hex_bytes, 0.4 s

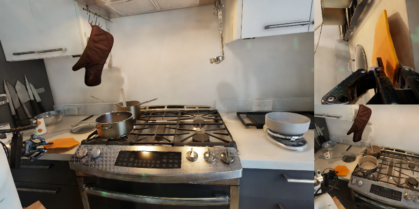R -597 391 797, 57 31 76, -15 95 -27, 20. Camera 429, -2 26 97, 100 8 0

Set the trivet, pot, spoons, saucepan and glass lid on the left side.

8018587157EF7F77F9C58
